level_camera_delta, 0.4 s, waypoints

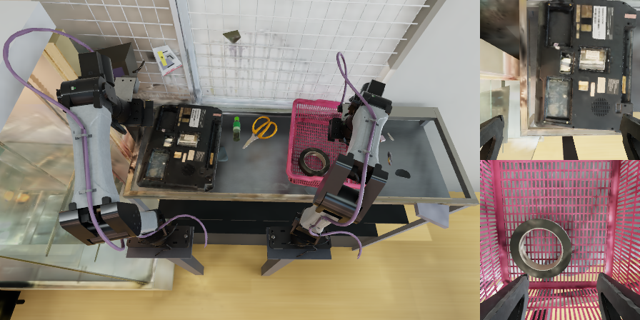R 338 715 462, 5 96 26, 99 0 -16, 51. L -286 595 449, 2 89 46, 100 -1 -2, 90. Camera 896, 2 88 47, 100 -2 0

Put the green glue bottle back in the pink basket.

R346470559506494508501 L500500500
